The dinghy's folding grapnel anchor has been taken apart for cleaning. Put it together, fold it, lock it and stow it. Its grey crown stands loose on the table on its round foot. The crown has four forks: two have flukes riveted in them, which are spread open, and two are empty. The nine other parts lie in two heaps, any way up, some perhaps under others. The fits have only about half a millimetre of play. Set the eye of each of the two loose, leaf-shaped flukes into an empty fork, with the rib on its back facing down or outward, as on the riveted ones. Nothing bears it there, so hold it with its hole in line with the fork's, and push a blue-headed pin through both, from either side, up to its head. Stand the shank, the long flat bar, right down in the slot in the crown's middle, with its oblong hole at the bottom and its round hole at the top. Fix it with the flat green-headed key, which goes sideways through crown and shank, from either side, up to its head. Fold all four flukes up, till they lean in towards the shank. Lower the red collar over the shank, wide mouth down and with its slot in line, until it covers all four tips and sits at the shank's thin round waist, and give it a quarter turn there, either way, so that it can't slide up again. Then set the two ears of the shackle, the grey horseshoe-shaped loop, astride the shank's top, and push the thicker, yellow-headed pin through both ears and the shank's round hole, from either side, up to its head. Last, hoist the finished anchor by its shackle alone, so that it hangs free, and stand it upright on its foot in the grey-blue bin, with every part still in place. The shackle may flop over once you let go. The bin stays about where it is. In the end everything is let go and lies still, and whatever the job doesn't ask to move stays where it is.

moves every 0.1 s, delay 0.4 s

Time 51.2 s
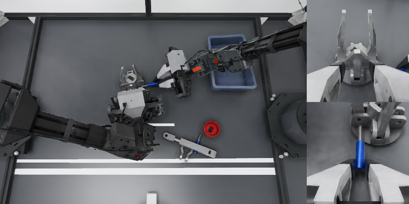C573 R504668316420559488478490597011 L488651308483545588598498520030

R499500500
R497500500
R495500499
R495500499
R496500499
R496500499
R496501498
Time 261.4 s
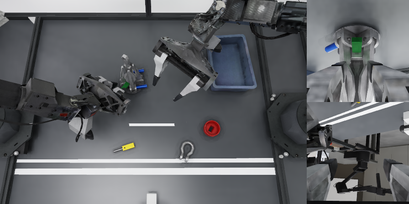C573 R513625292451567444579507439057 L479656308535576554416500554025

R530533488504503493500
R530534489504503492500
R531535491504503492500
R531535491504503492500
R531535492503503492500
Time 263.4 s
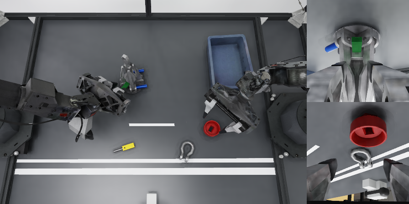C573 R549658280462585464571502429057 L479656308535576555416500554025

R506508499500500497500
R506508499500500497500
R506508499500500497500
R505507499500499497500
R503505500
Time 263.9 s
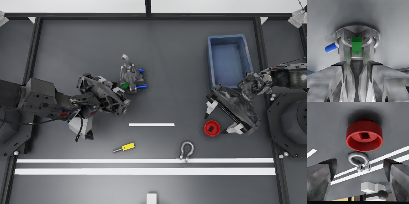C573 R550659279462586465570502429057 L479656308535576555416500554025

R502503499
hold
hold
hold
hold
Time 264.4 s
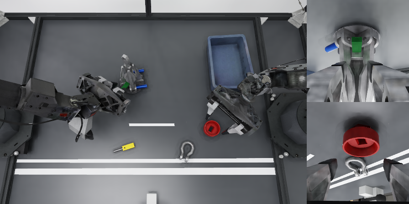C573 R551661279464586464571500430057 L479656308535576555416500554025

R499504500499501500500
R498508498
R498510498
R497511498
R497510498
R498509498
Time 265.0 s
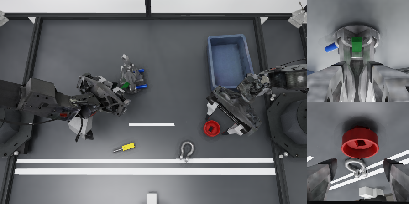C573 R551662279465586464571499429057 L479656308535576555416500554025

R499508498
R499508498
R499505498
R499505498
R499506499
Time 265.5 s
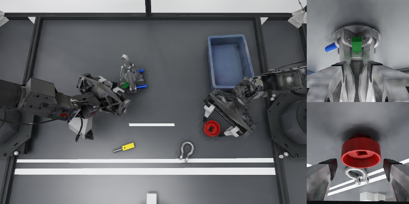C573 R550666278465586464570499429057 L479656308535576555416500554025

R499507498
R499505498500501500500
R501504499
R501502500500499500500
hold
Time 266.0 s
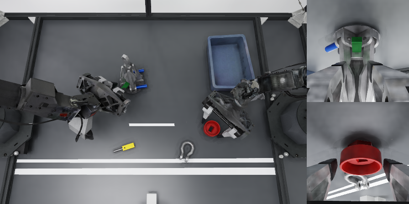C573 R550669278465586464570499429057 L479656308535576555416500554025

hold
hold
hold
R500499501501500501460
R499499501501500501460
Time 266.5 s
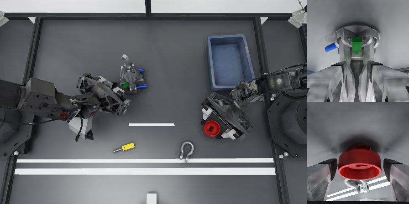C573 R550671277465587464570498428057 L479656308535576555416500554025

R500499500500500500460
R501499500500500500460
R500499500500500500460
hold
hold
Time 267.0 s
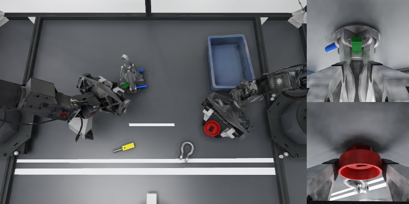C573 R550671277465587464570499429049 L479656308535576555416500554025

hold
hold
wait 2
R500495499
R500491500
R500481500
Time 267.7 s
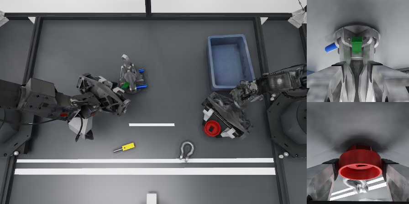C573 R550671277465587464571499429049 L479656308535576555416500554025

R498473500
R498472501
R498474502
R498484502
R497492501
R496497501
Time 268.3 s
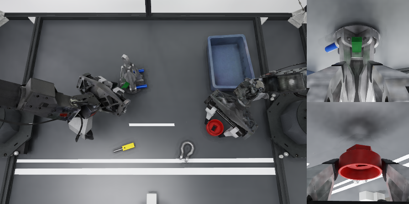C573 R551664277466587464570498428049 L479656308535576555416500554025

R495498501
R496498502
R496498501
R497499501
R498499501
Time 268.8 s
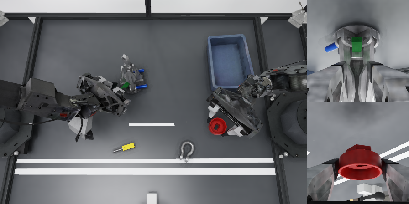C573 R551659277466587464571498429049 L479656308535576555416500554025

hold
hold
hold
R495499498496504499490 L501498492503499499518
R490497496493508499490 L502495486506497497518
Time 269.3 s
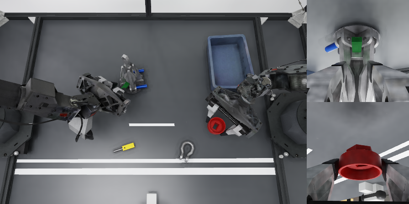C573 R550659277465587464571499429049 L479656308535576555416500554025

R483494494490512499490 L501492475510498494509
R479493492487514499490 L498492470513498491500
R477492492486515499490 L501488468513499488500
R476491492485516499490 L506483468512500485500
R475490493485516499490 L508479469511500483500
R475491493485516498490 L509478468509501482500
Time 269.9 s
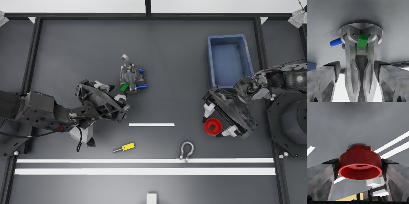C573 R546657276462584460563492423049 L480654303537570562413501550042

R475491493484515498490 L508478468507503481500
R475490494484515499490 L508477467506504481500
R475490494484514499490 L506478468505505481500
R474489495484515498490 L504478468504505481500
R474489496484515498490 L503482472503505484500
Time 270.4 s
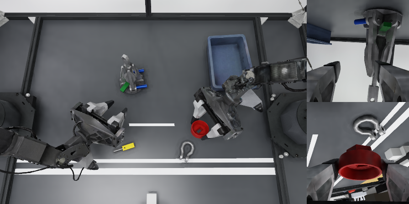C573 R535654273454575453542472414049 L482646290551548571415515550042

R474488496484515499490 L501486476502505487500
R474488497483514499490 L501492486502503492500
R473488498483514499490 L500496494502501497500
R473488499482514499490
R473488500482514499490
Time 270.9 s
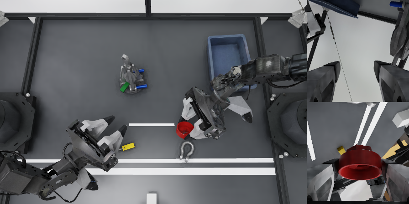C573 R523649272443564448518448416049 L485636275567527569426536557042

R473487501482514499490
R473487502482514499490
R474488503482514499490
R474487503482514499490 L501500498
R474487504482514500490 L501500498
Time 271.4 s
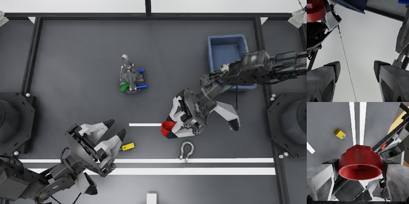C573 R513646272434553447501430429049 L485635274568525569427538558042

R475487505482513500490
R475487506482513500490
R477487506482512501490
R483489504487508501490
R486490503489507501490
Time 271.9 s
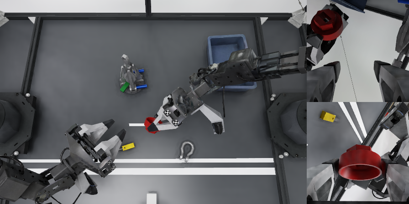C573 R502643275424542450485414451049 L484635274568524569427537558042

R487491504490507501490
R488490502490506501490
R490491501491505501490
R493492500493503501490
R493491499494503502490
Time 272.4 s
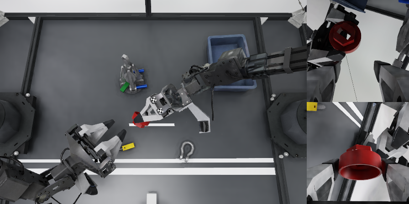C573 R493640279417533455478406473049 L485635274568524569428537558042

R493491500494503501490
R492491501493504501490
R493492500494503501490
R496493498496502502490
R498492498497501502490
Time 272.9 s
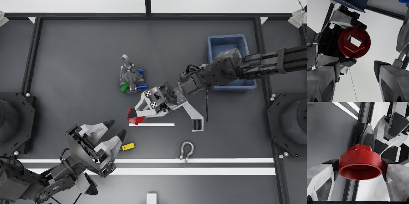C573 R490640280414529458476405482049 L485635274568524569428537558042

R499493497
R499493496
R499492497
R499493497
R500494498
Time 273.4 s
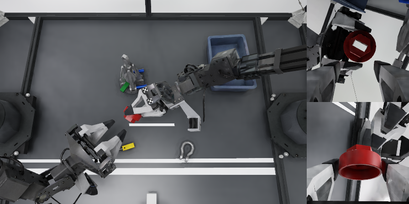C573 R488639281413527460475404488049 L485635274568524569428537558042

R500494498
R499494500
R500495499
R500496500
R499496500
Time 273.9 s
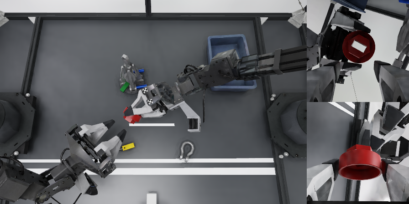C573 R488639281413526459476404489049 L485635274568524569428537558042

R500499499
hold
hold
hold
hold
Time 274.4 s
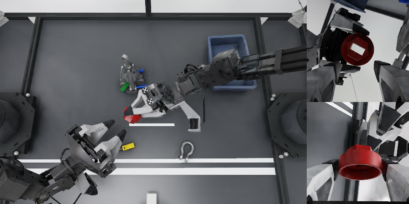C573 R488638281412526459477403490049 L485635274568524569428537558042

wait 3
L507500505499500499500
L514500509498500498500
L512500510
L511501513
L509503513
L510503513
L506502510
L506501509
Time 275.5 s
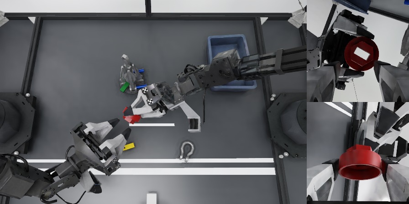C573 R488637280412525459477403490049 L488635275569525568429539558042

R500499497 L507500511
R500500498 L507499513
R500500497 L503501512
R500500495 L499502510501498500500
R500500495 L498502509
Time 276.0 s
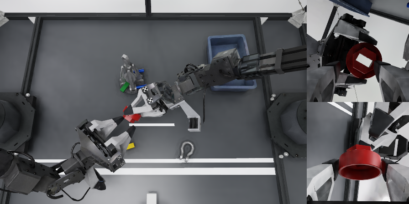C573 R488637281412526460476403490049 L491636277570525567429539559042

R500501494 L497502509
R500500495 L498501509
R500500495 L498501509
R500501495 L497501509
R501501496 L497501509
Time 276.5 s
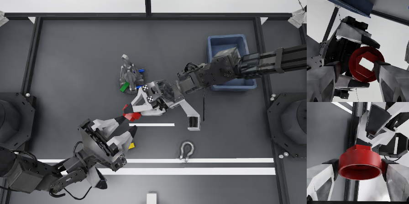C573 R488637282412526460476403490049 L492637277570525567430539560042

R500499495 L497501509
R500500496 L497501508
R500501496 L498501507
R500500496 L499500507
R500501496 L499500507500499501460
R501500496 L499500506500499501460
R500501497 L501498505500499500473
R500501496 L501498505500499500493
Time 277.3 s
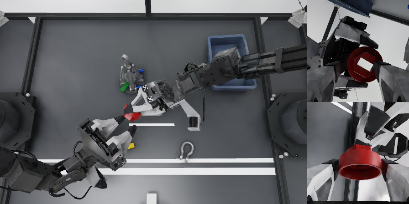C573 R488637282412526460477403490049 L491637277570525567430539560042

R500501497 L501497505
R501502497 L501497505
R500501498 L500498506
R500501497 L501497506
R501502497 L501498505
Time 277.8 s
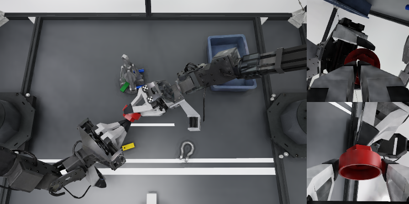C573 R488637282412525460477403490049 L491638278570525567429538560000

R500501498 L501498505
R501502498 L501497506
R501502497 L501497506
R501502497 L501497506
R500501497 L501497506
R501501497 L500498506
R500501497 L501497506
R500501497 L501497506
R501501498 L501497505
R500500497 L500498505
R500500497 L498499502500498500540
R501502497 L496500499500499500540
R500501498 L494496499501499500536
R501502498 L492494500501499500516
R501503505 L490492499500500500505
R500502511 L489490498
R501504510 L491492498
R502505509 L493495497
R502503507 L495497496
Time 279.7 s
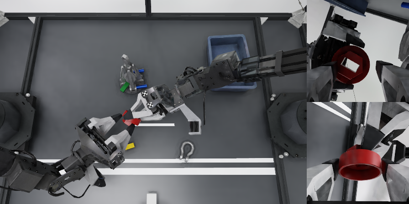C573 R488637278413525458478403489049 L489638279568525569428537558048

R502503507 L497498495
R502504506 L496498496
R502504506 L496498496
R502503505 L497499496
R502503505 L498499497
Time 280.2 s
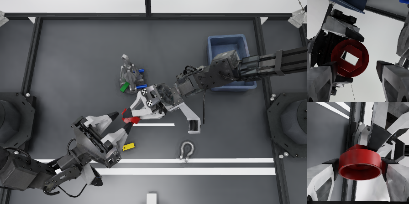C573 R487636279412524458478403489049 L487636279568525569428538558049

R502502505 L499499497
R500501504 L500499496
R499499504 L501499496
R499499503 L502499497
R499499504 L501500499
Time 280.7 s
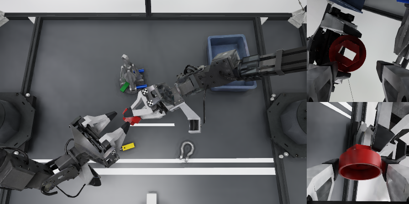C573 R488637279413526458477403489049 L486636280567525569427538557049

R499500502
hold
hold
hold
L503500499
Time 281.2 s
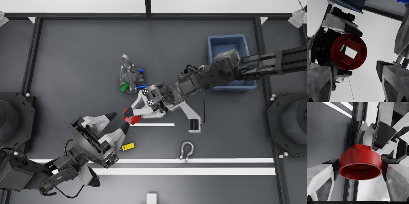C573 R488637280413526459477403489049 L486635279568525569428537558049

L505499497
L508498496500500498500
L509498495
L508499495
L508501495
L510503495
L508502496
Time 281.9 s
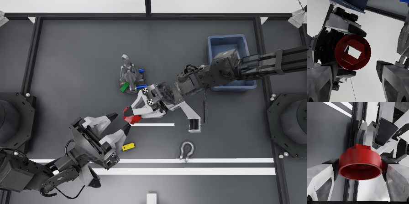C573 R488637280412525459477403489049 L487635278569525568428538559049

L507502500
L506501504
L506502506500498499500
L507502507
L507502506
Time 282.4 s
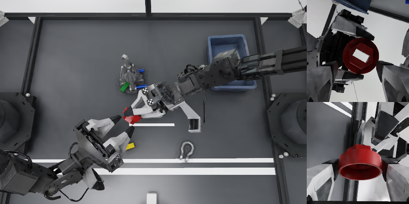C573 R488637280412525459477403489049 L489635277569524568429538559049

L508502507
L508502507
L505504504500499500500
L501505501
L498506500500500501500
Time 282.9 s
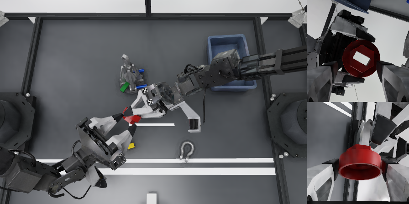C573 R488637280412525459477403489049 L491635278569524569428538559049

L499505500
L499505501
L499504501
L499504500
L499504501
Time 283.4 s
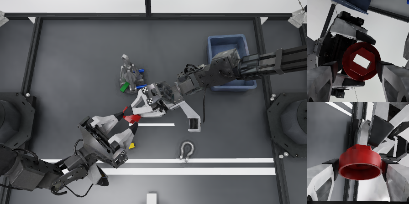C573 R488637281412525459477403489049 L491636279569524569428537559049

L500503501
L500503500
hold
hold
hold
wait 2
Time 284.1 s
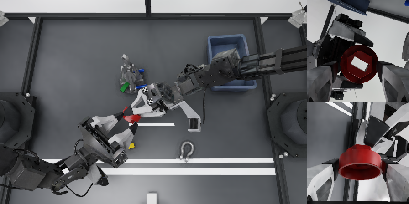C573 R488637281412525459477403489049 L491637279568524569428537559049

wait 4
L499499501500500500460
L499500501500500500460
L499499501500500500467
L500498500500500500471
L500499500500500500471
L500498500500500500471
L500498500
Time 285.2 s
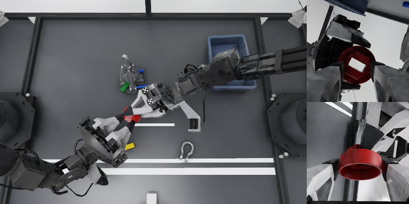C573 R488637281412526459477403489049 L491638280568525569427536558030

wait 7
R501500500500500500514
R500500500501500500509
R500500500500500500507
hold
hold
hold
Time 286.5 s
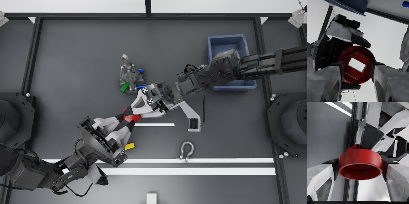C573 R488637281412525459477403490053 L491638280568525569427536558030

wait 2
R504499501
R507498503
R514496506
R518492510
R519492513 L493492508501497500490
R518492511 L485486515501494500490
R513496508 L476482522501491501490
R507499506 L472482527501489503490
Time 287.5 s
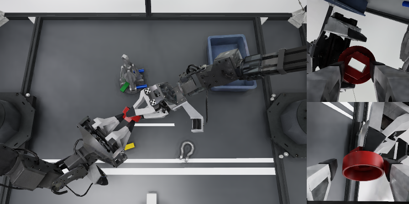C573 R491637281413526458477403489057 L491637280568525569427536558030

R503498503 L472486527500488504490
R503498502 L470488528499487504490
R502498503 L468490528499486505490
R502497503 L470492525499487506490
R501498502 L469494525498485508490
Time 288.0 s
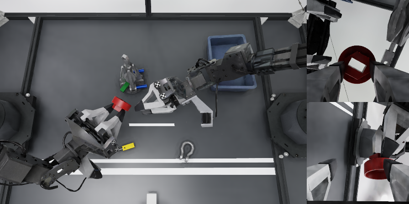C573 R495636283413526459477403489057 L483630286560525576421535551030

R501500502 L466497525497484510490
L474498520497487507490
L475501517496487508490
L472502518495485510490
L472501517493483512490
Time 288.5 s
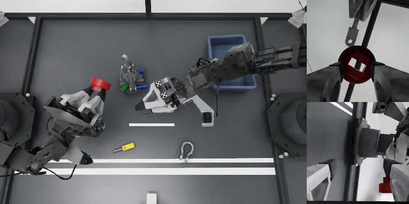C573 R496635284413525459477403489057 L469624298539532586409528531030

L474501514491483512490
L478501509489484512490
L480502506488485512490
L483503502487486511490
L485504500486487511490
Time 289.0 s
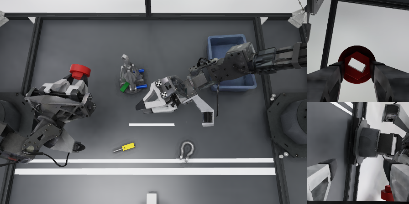C573 R496635284412525459477403489057 L456624306514543589401514508030

L489503497485488510490
L490503495484488511490
L494503493482490510490
L495503492482490510490
L498503490481492509490
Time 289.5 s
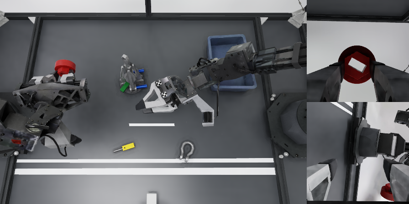C573 R496635284412525459477403489057 L447625307489558581401498488030

L500502489480493508490
L503501488479494507490
L505500487479494506490
L509498487478496505490
L511497487478497504490
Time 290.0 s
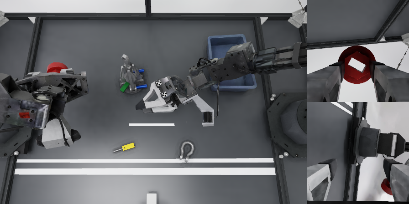C573 R496635284412525459477403489057 L443625304470574560405479477030

L514496488477497502490
L517495489477498501490
L521495491477499500490
L524494492477500498490
L528493495477500496490
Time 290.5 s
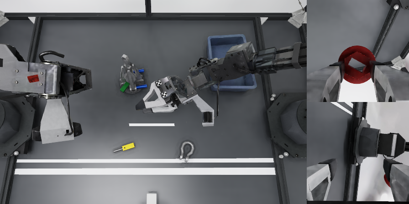C573 R496635284412525459477403489057 L445623298461586531408465480030

L531492498477500495490
L535492503478500494490
L538492507478501492490
L540494512479501490490
L540494517480501489490
